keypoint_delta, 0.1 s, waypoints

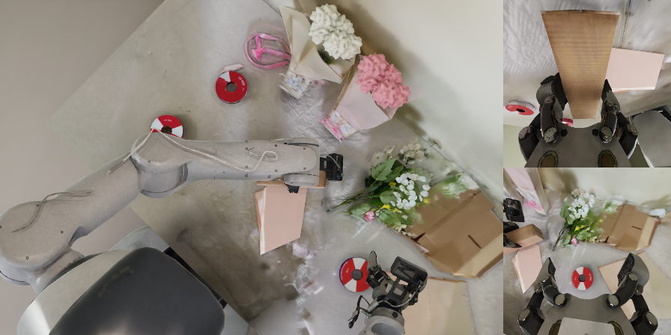R 343 1165 -75, 35 58 74, 90 2 -44, 121. L 110 1305 150, 0 100 0, -4 0 -100, 63. Camera 1368, 0 99 13, 100 0 0

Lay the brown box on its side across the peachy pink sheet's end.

L497507499502501508502499496
